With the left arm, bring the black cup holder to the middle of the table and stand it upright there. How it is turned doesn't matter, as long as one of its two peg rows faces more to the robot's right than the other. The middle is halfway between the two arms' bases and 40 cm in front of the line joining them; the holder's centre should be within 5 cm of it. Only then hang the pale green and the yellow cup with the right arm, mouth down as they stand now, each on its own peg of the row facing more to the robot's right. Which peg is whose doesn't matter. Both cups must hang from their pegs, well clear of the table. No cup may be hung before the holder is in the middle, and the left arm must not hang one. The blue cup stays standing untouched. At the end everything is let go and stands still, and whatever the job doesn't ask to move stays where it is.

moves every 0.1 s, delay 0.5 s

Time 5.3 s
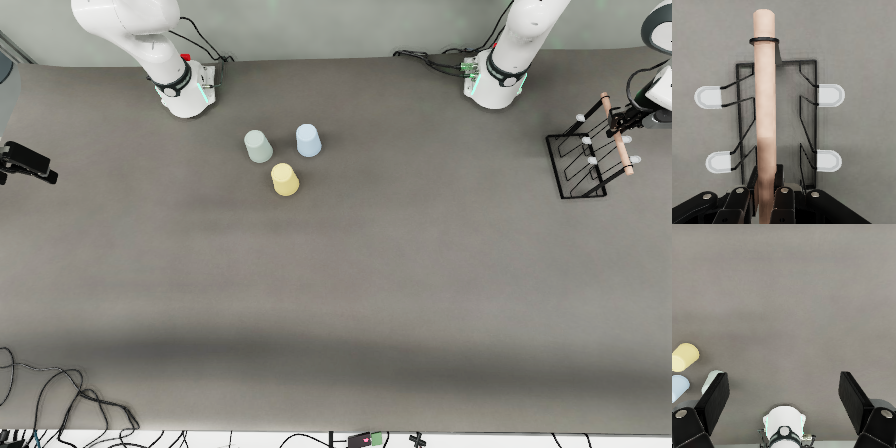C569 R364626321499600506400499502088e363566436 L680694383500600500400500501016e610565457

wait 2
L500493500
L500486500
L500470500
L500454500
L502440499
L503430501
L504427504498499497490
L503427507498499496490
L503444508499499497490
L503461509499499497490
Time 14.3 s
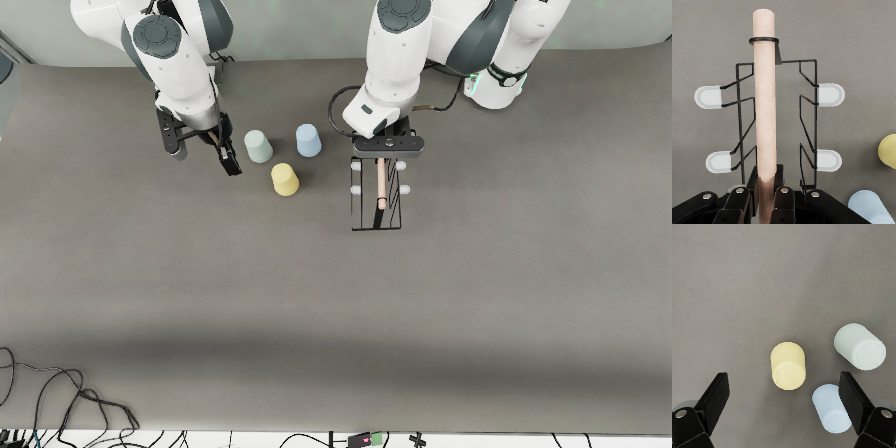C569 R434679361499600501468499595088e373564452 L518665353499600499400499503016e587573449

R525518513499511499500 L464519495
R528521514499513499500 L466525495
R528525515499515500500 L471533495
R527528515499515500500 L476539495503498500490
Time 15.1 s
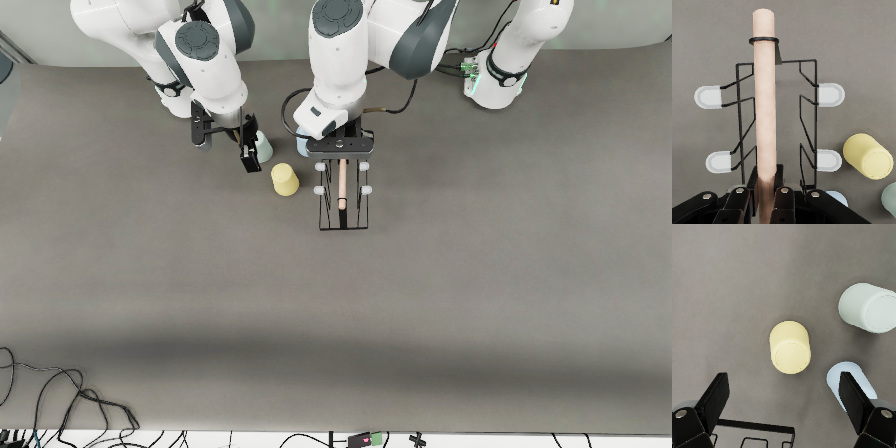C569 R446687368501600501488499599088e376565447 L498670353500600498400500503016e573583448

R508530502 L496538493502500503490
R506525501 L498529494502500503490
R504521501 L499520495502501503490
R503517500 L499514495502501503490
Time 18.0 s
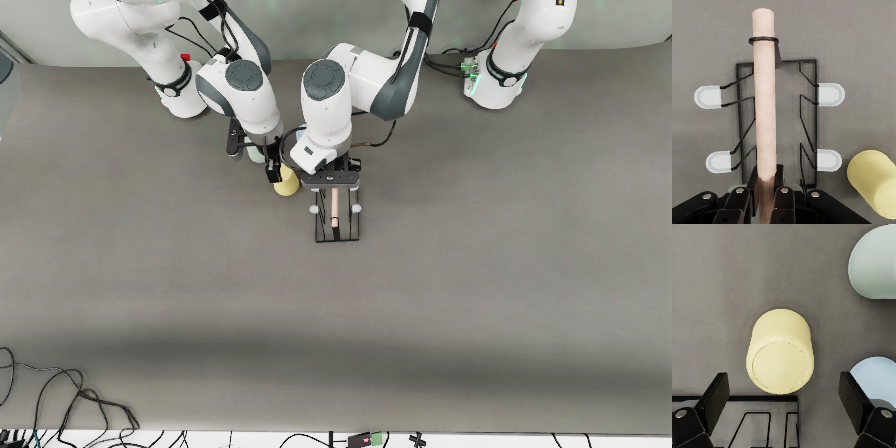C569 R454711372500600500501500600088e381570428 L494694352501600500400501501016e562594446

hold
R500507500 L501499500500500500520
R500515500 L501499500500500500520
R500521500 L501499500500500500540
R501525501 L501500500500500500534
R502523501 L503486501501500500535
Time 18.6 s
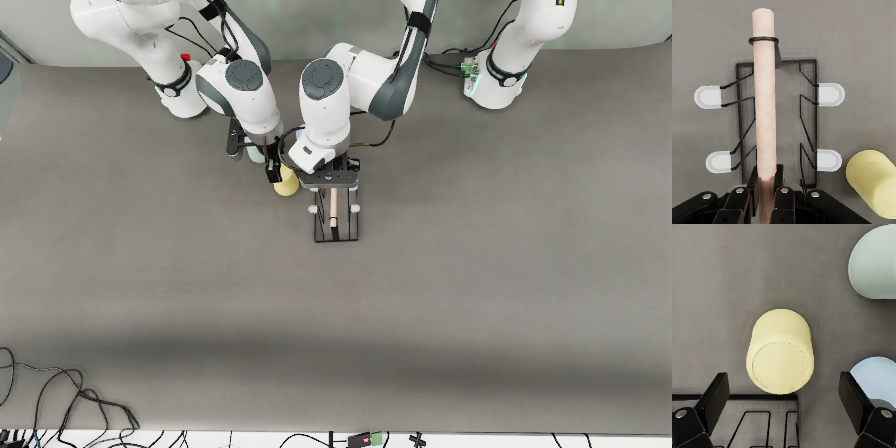C569 R454711372500600500501500600088e381570428 L494694352501600500400501501016e562594446

R503519501 L504472502501500500523
R503514500 L504466503501500500512
R503510500 L510459506501500499511
R503507499 L518457508501500499510
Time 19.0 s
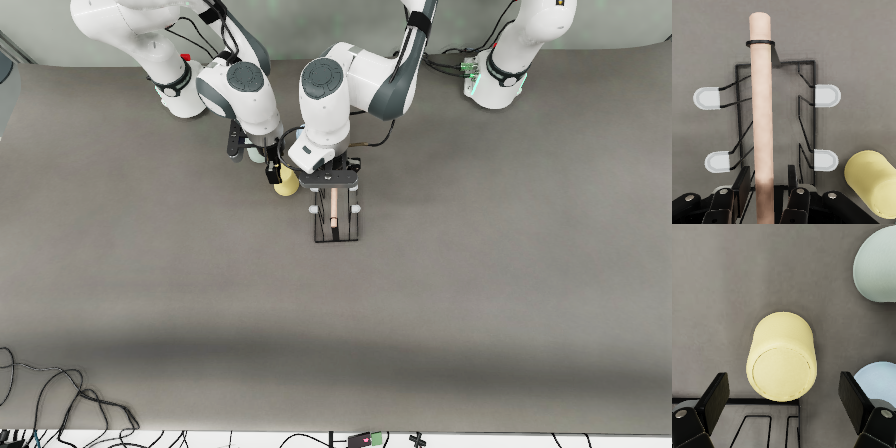C569 R453715372500600499501501600088e382571425 L493693352500600499400500501052e562594446

R503505499 L520465509501500498510
R503504499 L531471509
R503503499e507502500 L541477509
R503503499e507502501 L548482510
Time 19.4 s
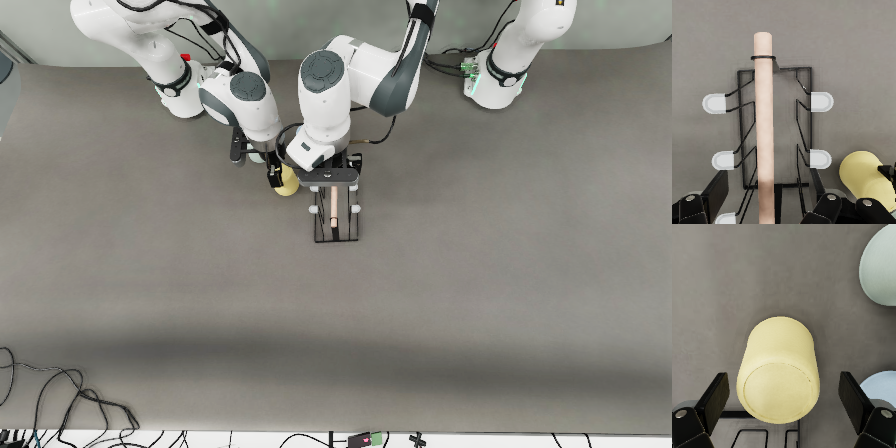C569 R453719373500600500501500600088e383572422 L493684350499600499400499501074e564592446

R503503499 L553484512502501498500
R504501501 L555486514503501498500
R504500500 L556487514503502499500
R503500500 L542494514503502499500
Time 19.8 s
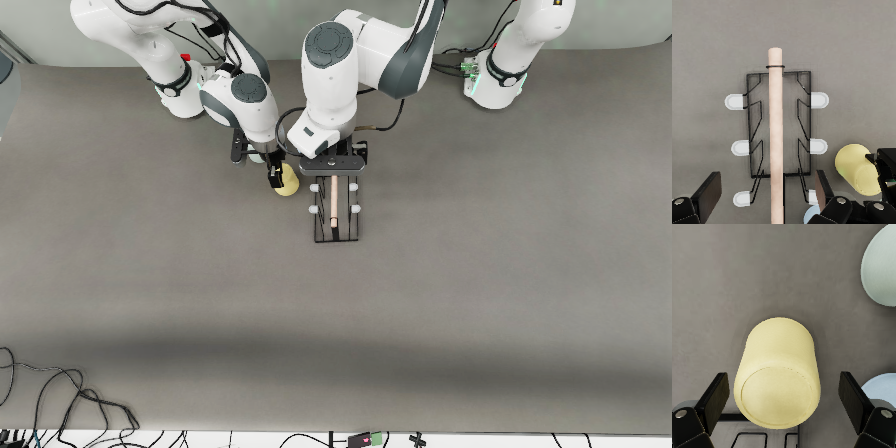C569 R453720372500600499501501600088e384573422 L499673349499600498400499500080e569587448

R503500499501500499460 L541495514503502499505
R502500499501500500460 L543496513502502499505
R501501500501499500460 L549494511501502499505
R501501500501499500460 L538498511501503499500
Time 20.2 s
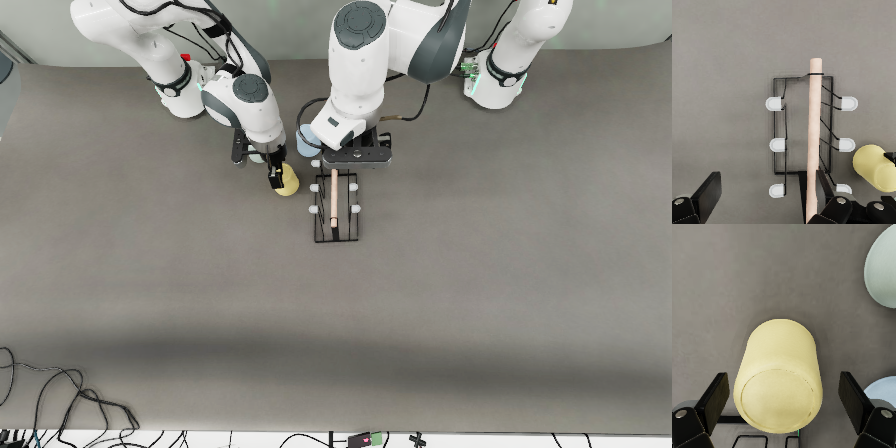C569 R453721373499600499501501600088e385573422 L512666349500600498400500499080e575581451

R500496501501499500460 L538499511502503499500
R500491501500500500460 L540500510502503499500
R499486501500500501460 L546498509502503499500
R498487501 L537502509502503499500
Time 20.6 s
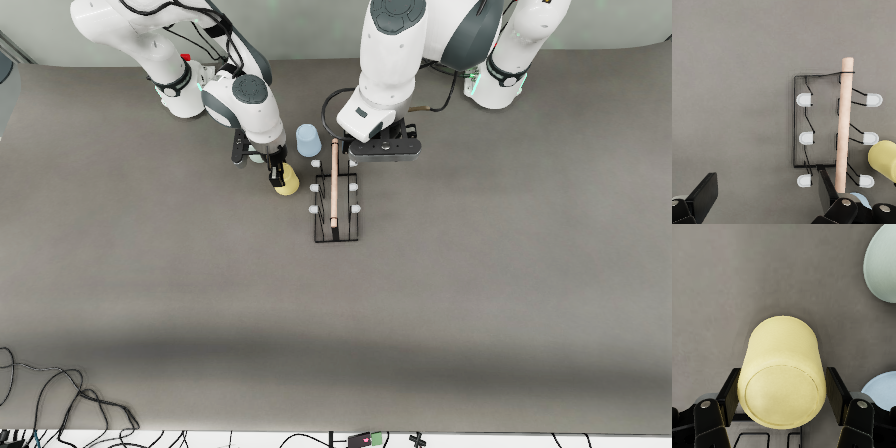C569 R454720372500600500502500600067e385573422 L522662349500600498400500499085e582576453

R497473502 L538503510502502498500
R497459503 L540504511503502497500
R495446503 L547501511503502496500
R493452502 L540504510503502496500
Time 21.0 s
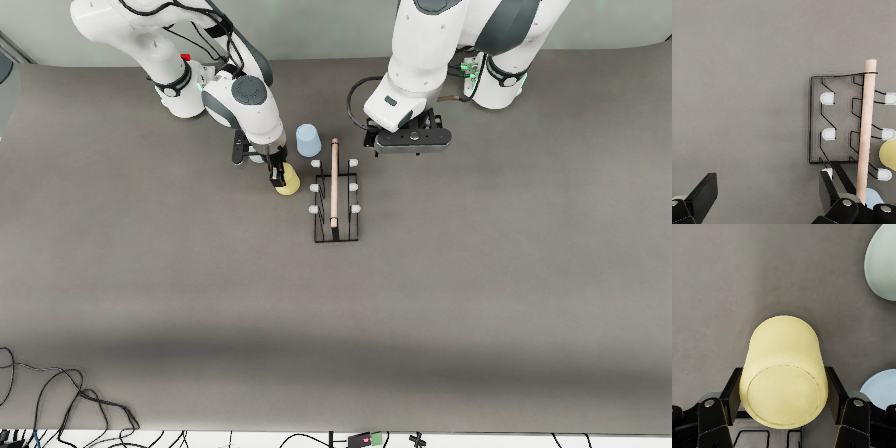C569 R454720372501600500501499600067e385573422 L532656349499600498400498499085e588573456

R490450501497500501490 L530508509502502495500
R488450501 L519512509501502494500
R488450501 L514515510501502494500
R488458501 L513515510501502494500
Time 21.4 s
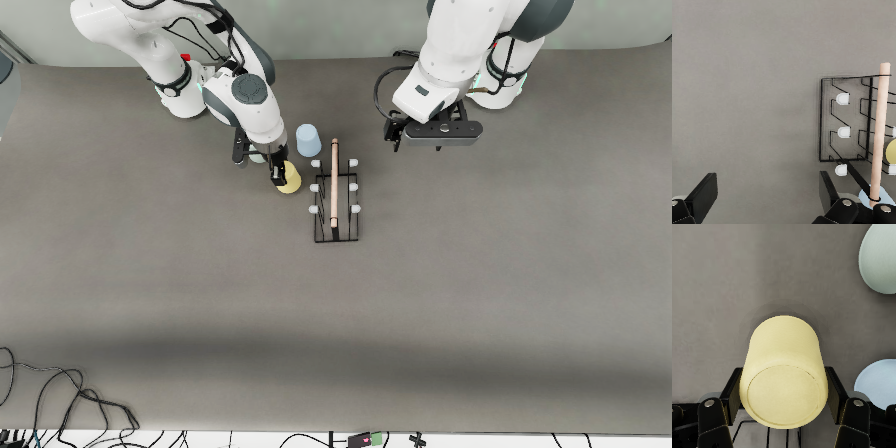C569 R456714372501600503501497600067e384571425 L542652349496600498400496499085e593571459

R489461501498500502490 L514515509501502494500
R489466502 L512512508501501495500
R490470501 L508508504500501496500
R490473500 L505503501
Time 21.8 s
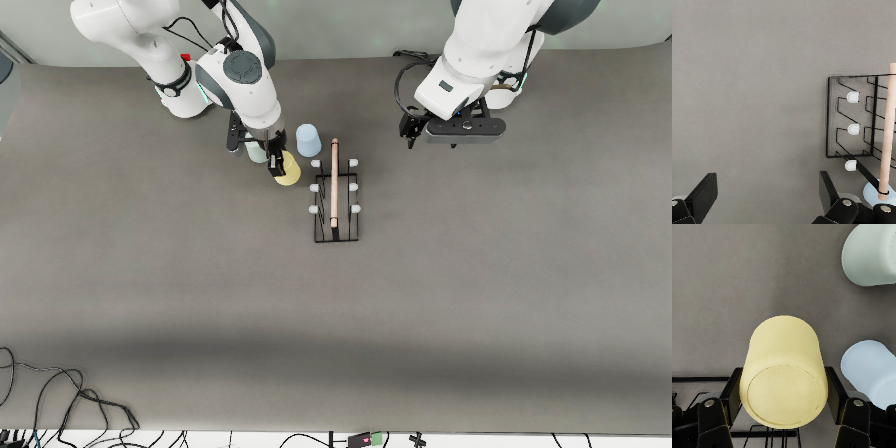C569 R457701372502600502501498600067e381568434 L546651349495600499400495500085e595570461

R490476500
R490479500
R489481500
R489482500
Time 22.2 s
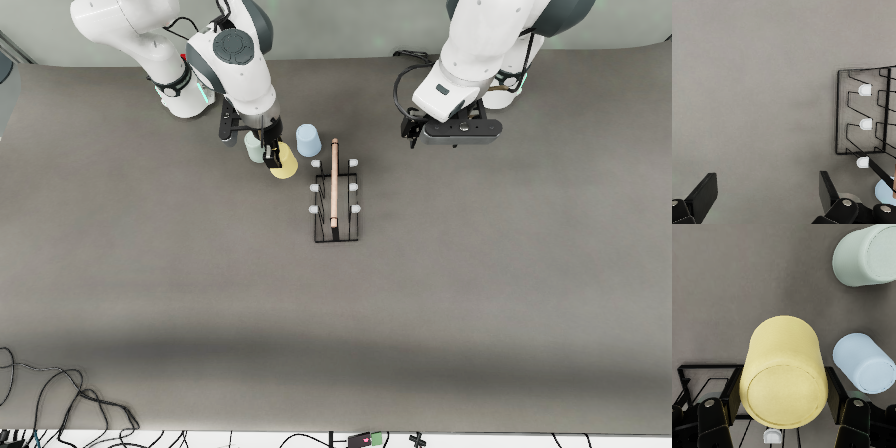C569 R456692372502600502500498600067e378566441 L549654352500600501400500501085e594570461

R489482500498502502490
R489482500498502502490
R489485500
R489487500
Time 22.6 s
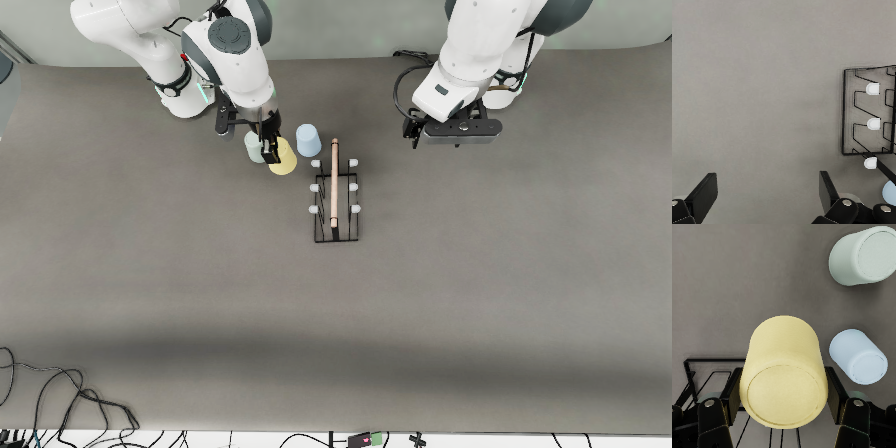C569 R457687372502600502500498600067e377566444 L549654352501600500400501501085e594570462

R489490500
R489492500
R489492500
R489492500
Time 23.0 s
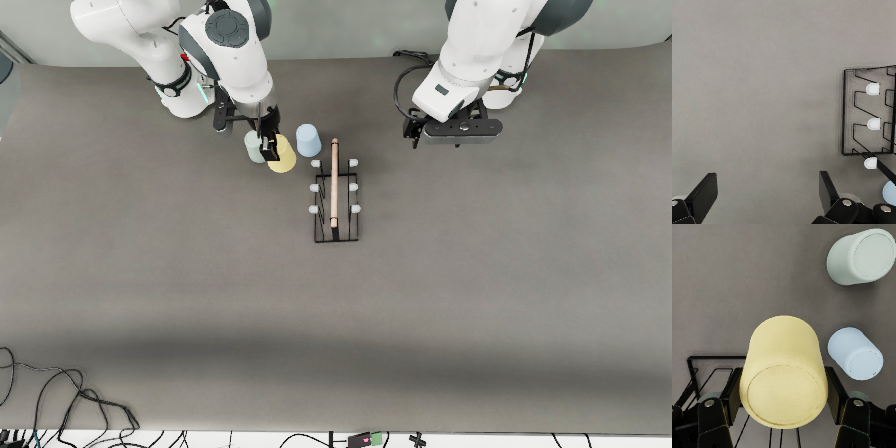C569 R457684372502600501500499600067e377565445 L549654352501600500400501501085e594571462

R491493500
R493495501
R496498502
R497501502
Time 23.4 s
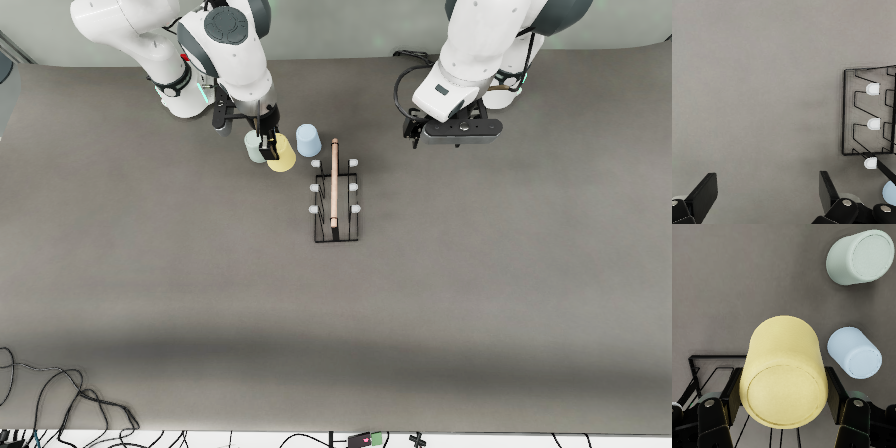C569 R456684372501600501500499600067e376565446 L549654352501600500400501501085e594571462

R498503501
R499503500
R500502499
R501501499
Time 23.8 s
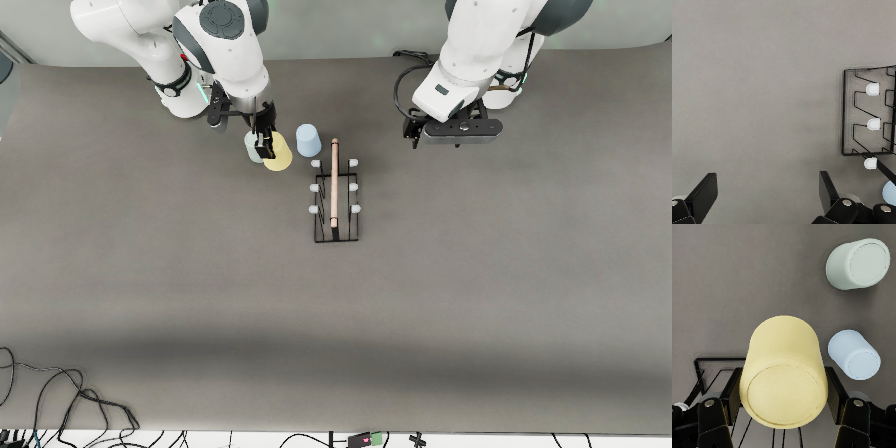C569 R454681372500600500501500600067e376565448 L549654351501600500400501501085e594571462

R502501499
R502500499
R502500499
R502501499
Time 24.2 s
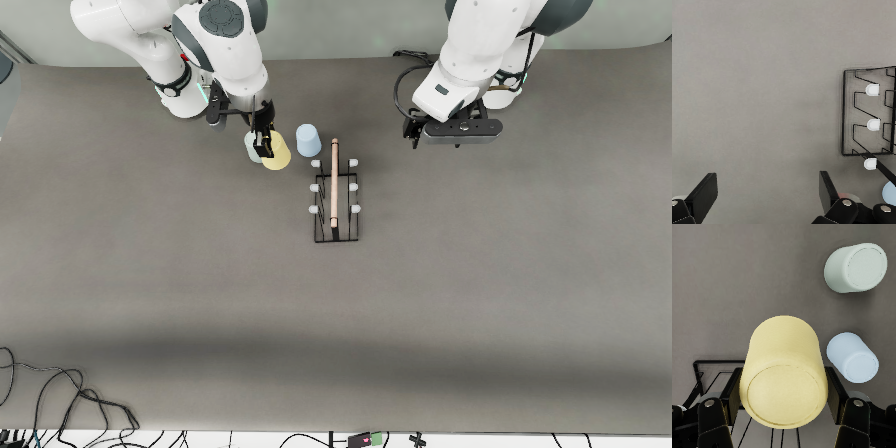C569 R453682373500600500501500600067e375565449 L549654351501600500400501501085e594571462

hold
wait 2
R508499499e503501494
R525494497501499500490e508503482
R547489493e516506467
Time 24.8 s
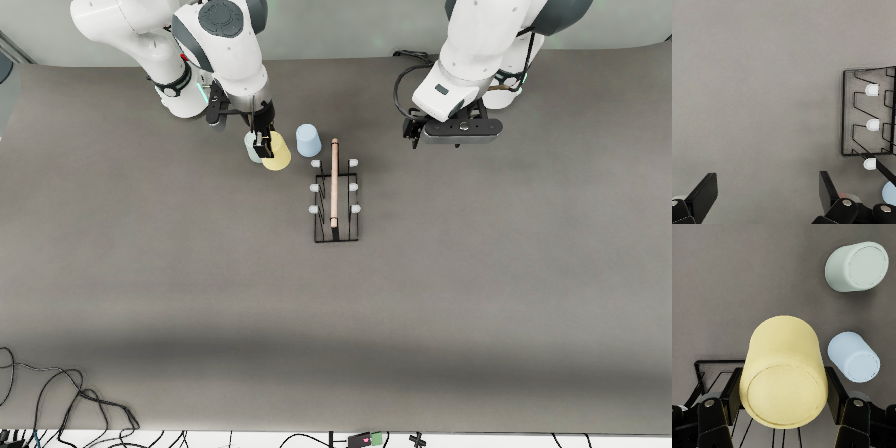C569 R454682372500600500502500600067e375565449 L549654351501600500400501501085e594570462

R566485490e523510452
R570487487e528514443
R557494485503499503490e527515445
R537501485503499503490e520513456
R518504485503500503490
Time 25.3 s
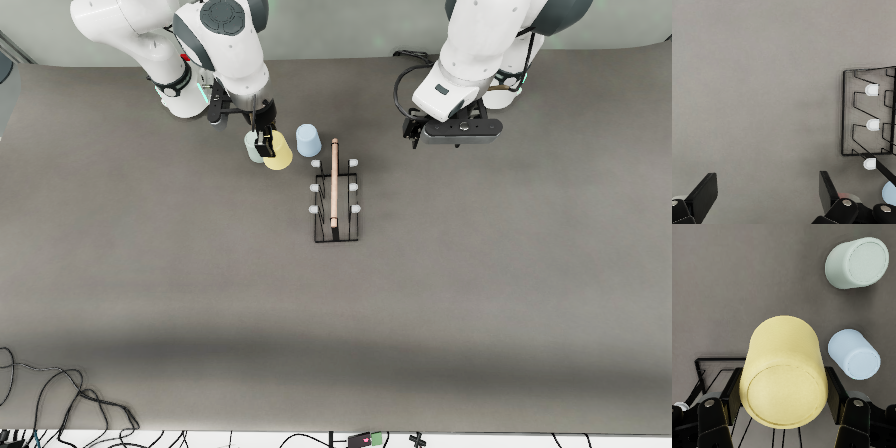C569 R460679373502600498502502600067e377565446 L549654351501600500400501501085e594570462

R506504486502500503490
R501502489
R499501491500499503490
R499501492500499503490
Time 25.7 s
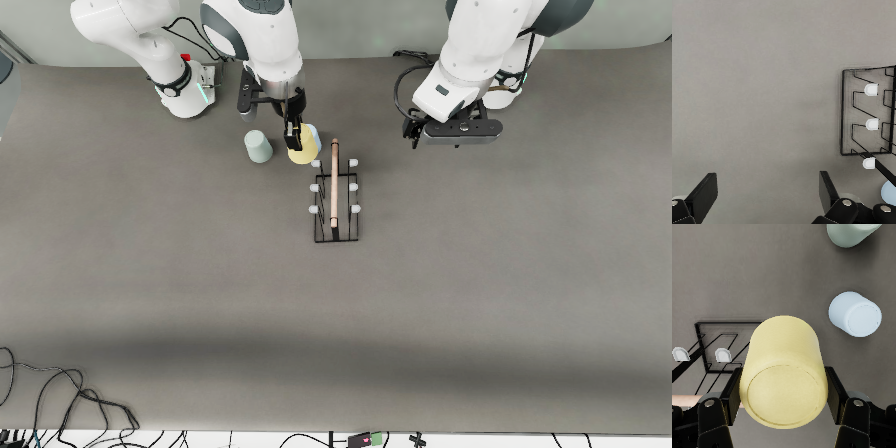C569 R476675373502600499501501600067e381567439 L549654351500600500400500501085e594570462

R500501493
R502502494
R502503496
R502502499
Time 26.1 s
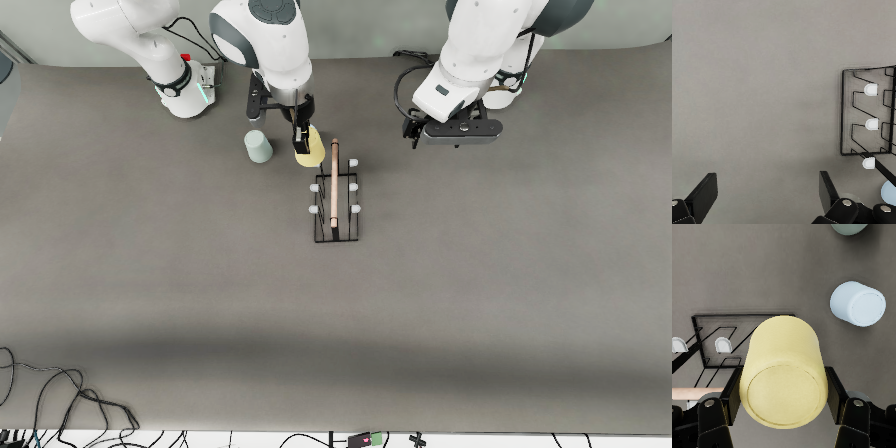C569 R477676371501600500501500600067e383568434 L549654351500600500400500501085e594570462

hold
hold
R499498502
R498498501
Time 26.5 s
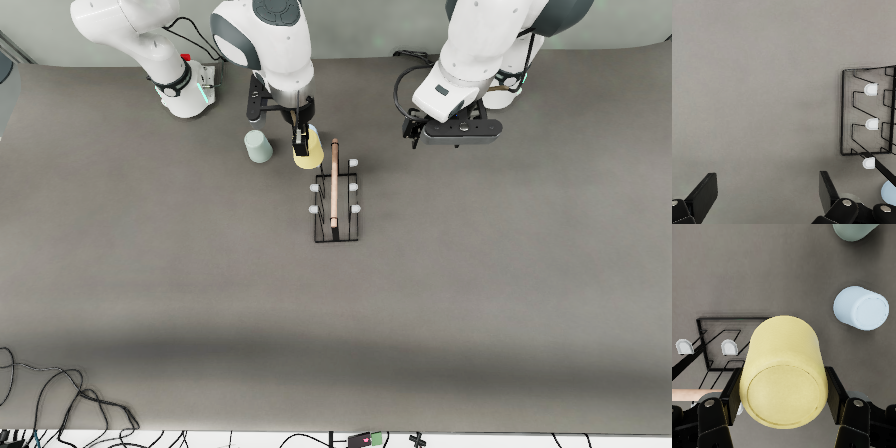C569 R477676369500600500501500600067e383569433 L549654351500600500400500502085e594570462

R497498500
R497498500
R497498500
R498498500
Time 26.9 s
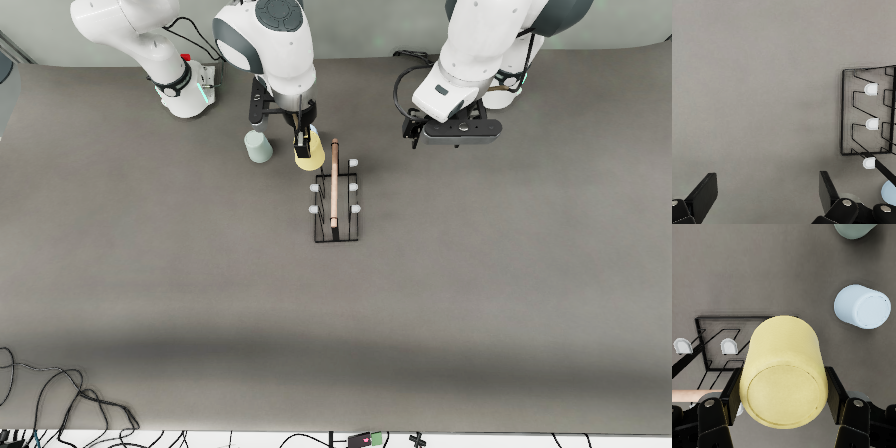C569 R478677369500600501501499600067e384569432 L549654351500600500400500502085e594570462

R498498501
R501508500
R505519500
R506531500
R509542501
R510548502
R510547502
R510541502
R509534502
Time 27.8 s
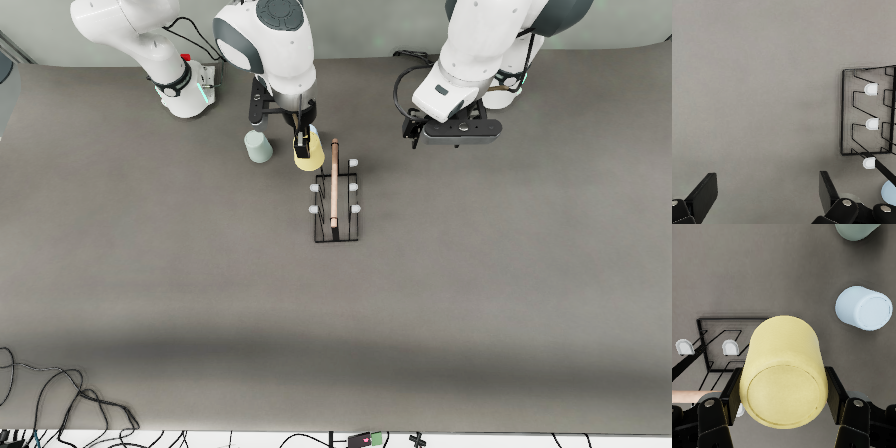C569 R477679368499600500501500600067e384570430 L549654351500600500400500502085e594570462

R508528501
R506524501
R505522501
R505521501e510504498
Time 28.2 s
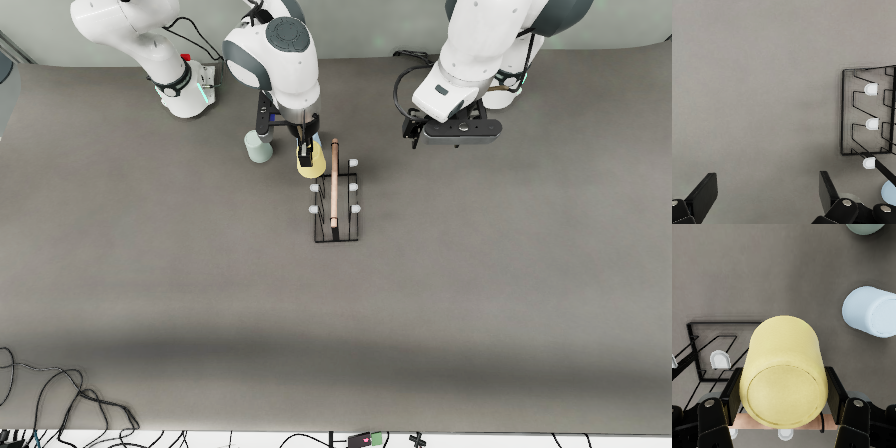C569 R478690369499600500501500600067e386572426 L549654351500600500400500502085e594570462

R505518501e510504500
R505517502
R505517504
R505516504
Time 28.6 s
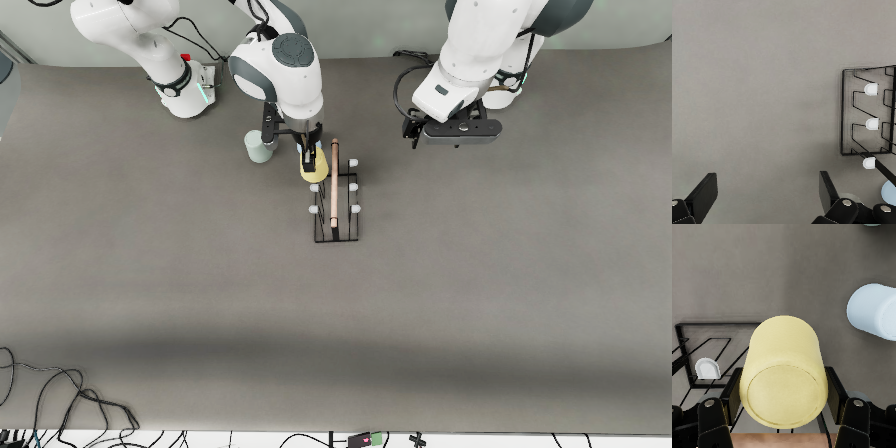C569 R479695369499600501501499600067e388574423 L549654351500600500400500502085e594570462

R504516503
R504515502
R504513502
R504512503
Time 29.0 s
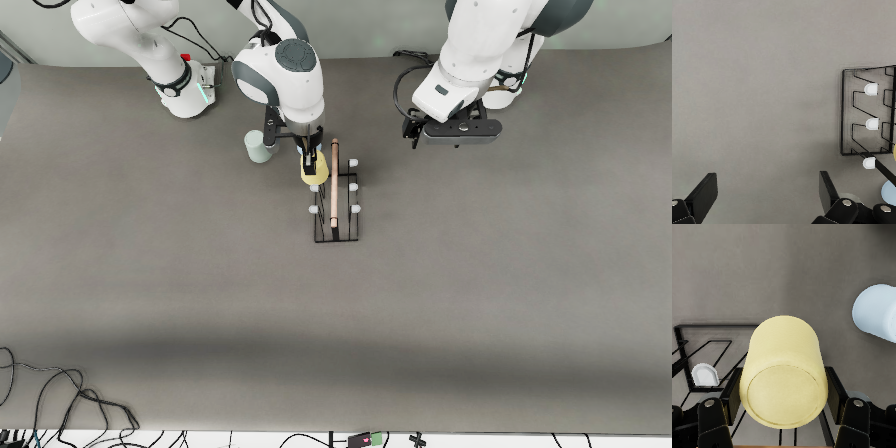C569 R479697368498600500500500600067e389574423 L549654351500600500400500502085e594570462

R504511503
R504510503
R503509503
R502507503
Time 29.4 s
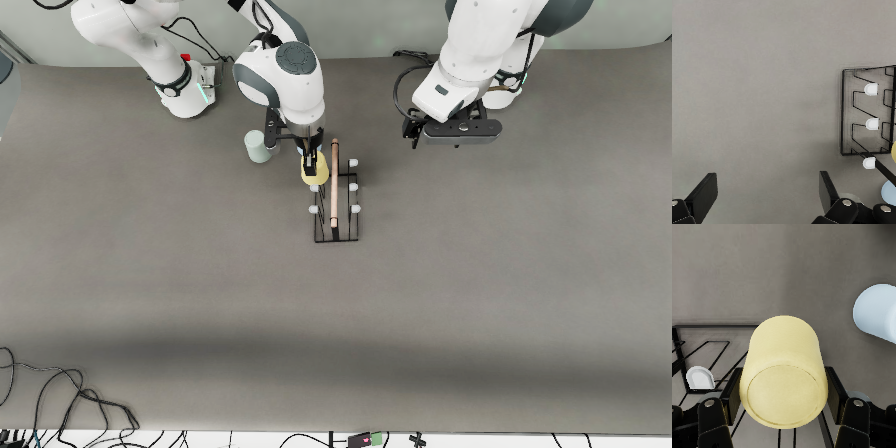C569 R479699368498600500501500600067e390575422 L549654351500600500400500502085e594570462

R502503502
hold
R501498501
R501498501
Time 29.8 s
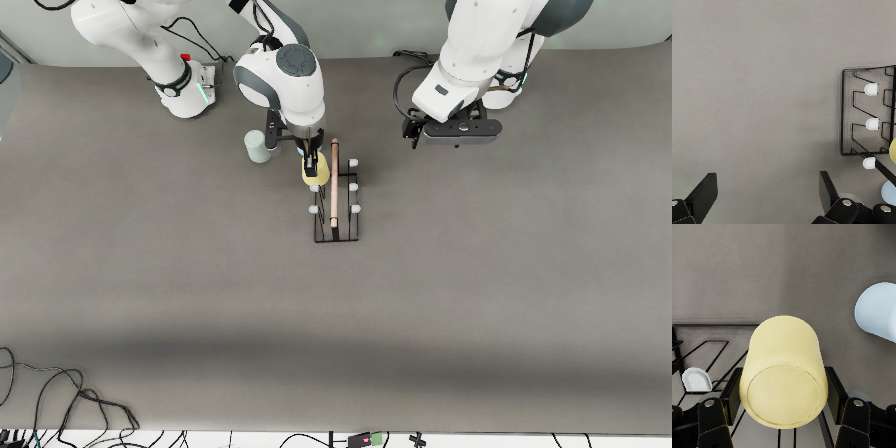C569 R480701369499600500500500600067e391575422 L549654351500600500400500502085e594570462

R500498501
R500498500
R500498500
R500498500
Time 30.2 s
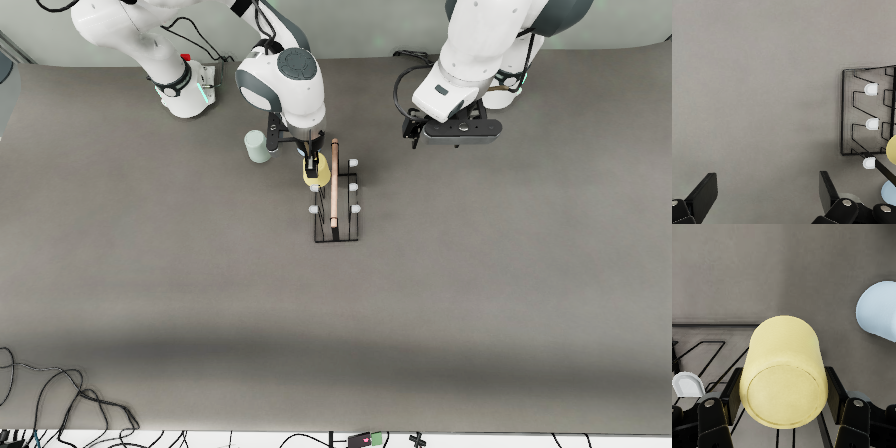C569 R480702369500600500500500600067e391575421 L549654351500600500400500502085e594570462

R500498499
R500498499
R500498499
R500498499499500500514
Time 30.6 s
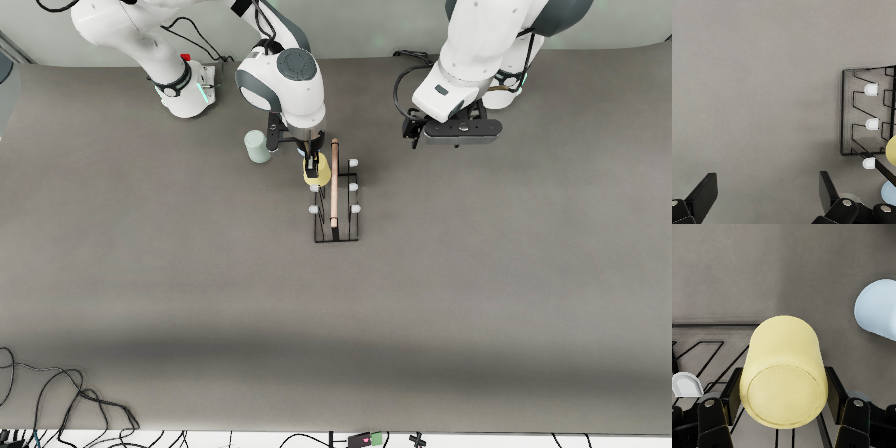C569 R480702369500600501501499600067e391575421 L549654351500600500400500501085e594570462

R500498499499500500509
R499498500499500500509
R499498500
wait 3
R498501501
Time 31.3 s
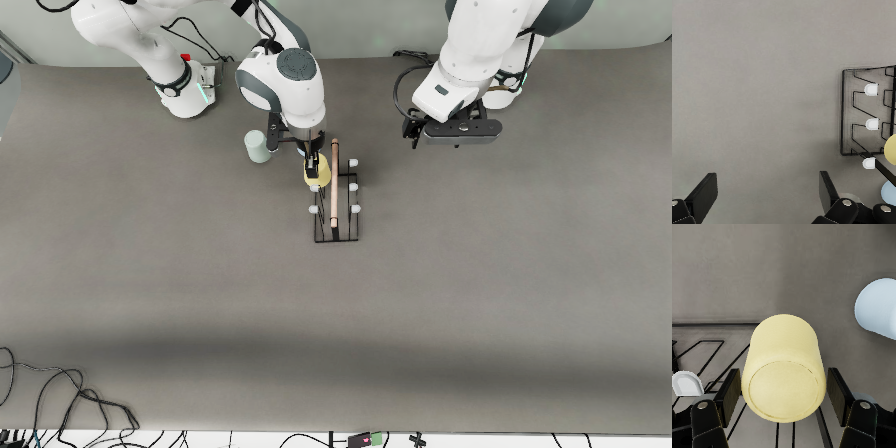C569 R480702369500600501501499600077e391575422 L549654351500600500400500501085e594570462

R498501500
R498501500
R498501500
R498501500
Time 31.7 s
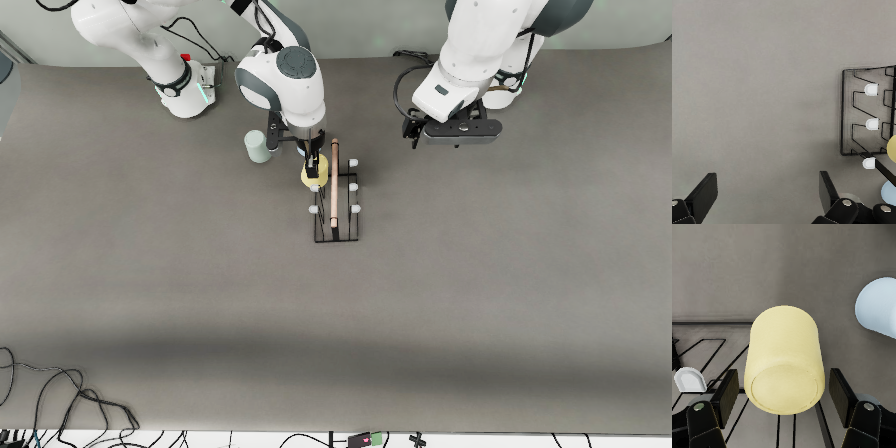C569 R480701369500600500501500600076e390575423 L549654351500600500400500501085e594570462

R498495500
R498489500
R498475500
R498463501
R499450502501500500513
R501442503502499500513
R503455503502498500512
R503473502502498499500
R504490502503498499500
R504500502504498499500
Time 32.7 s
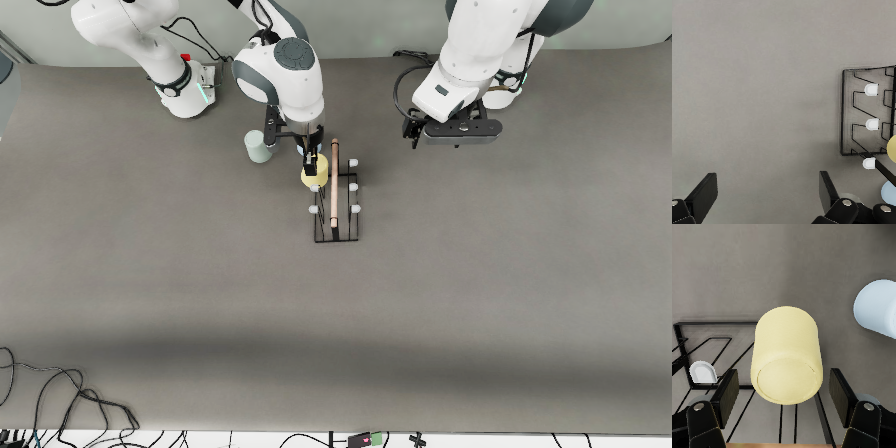C569 R479692368499600498503502600083e388572427 L549654351500600500400500501085e594570462

R504503502504497500500
R504503502504497500500
R504502500503498499500
R505502499
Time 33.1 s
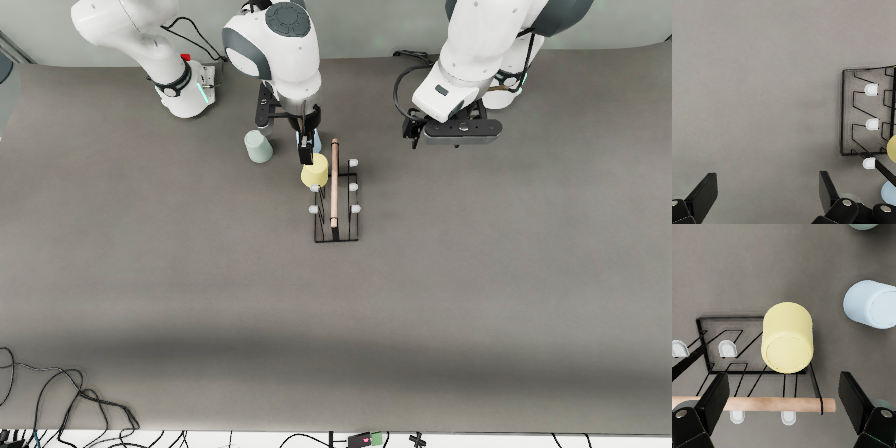C569 R479682368500600497503503600088e386570431 L549654351500600500400500501085e594570462

R505501498
R504500498
R503500499
hold
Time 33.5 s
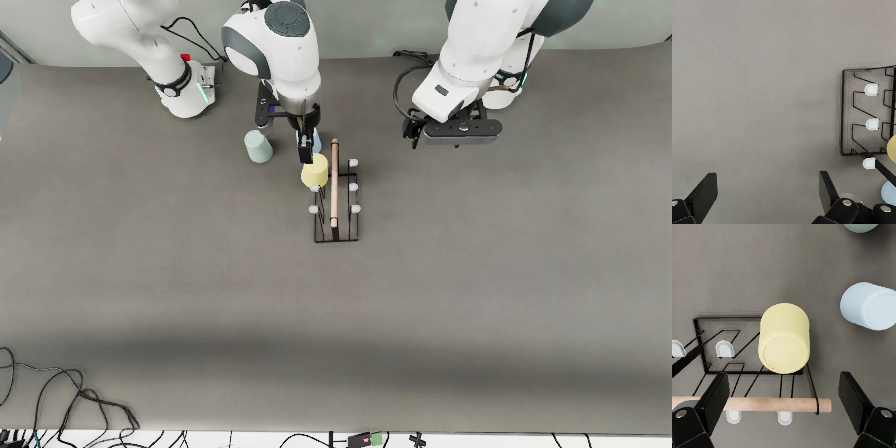C569 R479682369499600499501501600088e386570431 L549654351500600500400500501085e594570462

hold
hold
hold
R496502503e499499503
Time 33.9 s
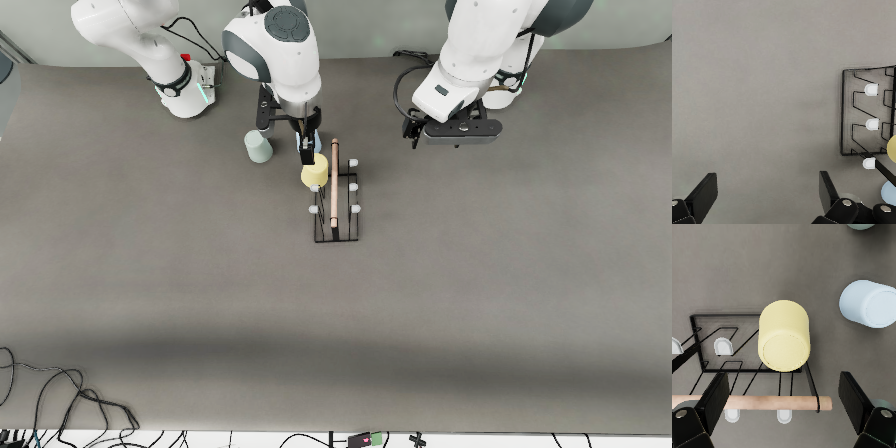C569 R480683369500600500501500600088e386571430 L549654351500600500400500501085e594570462

R488508508499500502500e497496509
R474517516498499503500e493493518
R458527526497499503500e487489529
R441533534496499503500e478484541
R427534540495500502500e468481551
R416532546495500500500e457480557
R411530550495501498500e449482559
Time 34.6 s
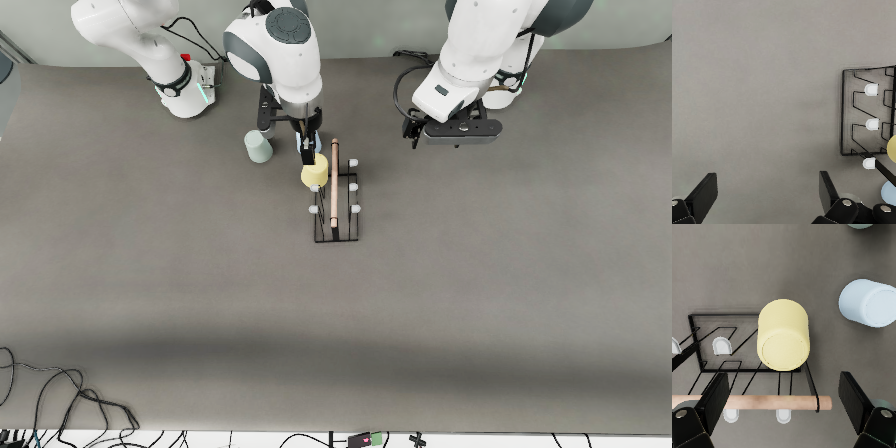C569 R479684370499600501500499600088e386570430 L549654351500600500400500501085e594570462

R411528554496501496500e443485556
R418526556497501495500e441489550
R429522555499501494500e442492543
R444517548500500493500e448496534
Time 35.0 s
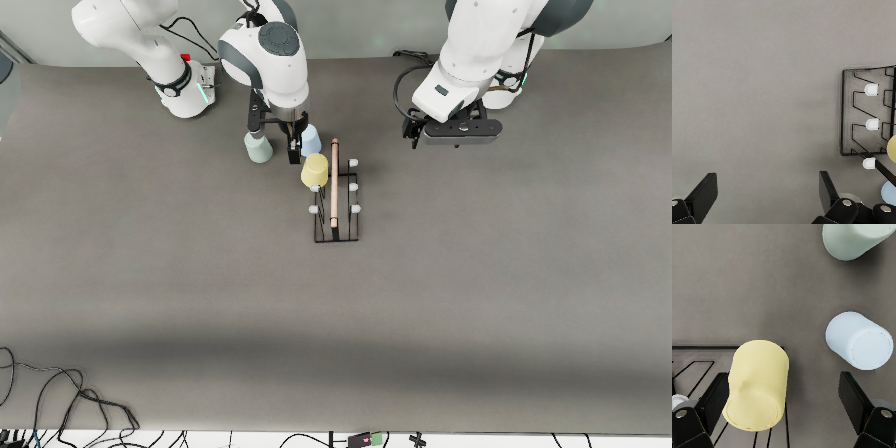C569 R464697380494600501500498600088e383568437 L549654351500600500400500501085e594570462

R461510536499500494500e458498526
R478503522499500495500e469499518
R490498513499500495500
R497496507499500496500
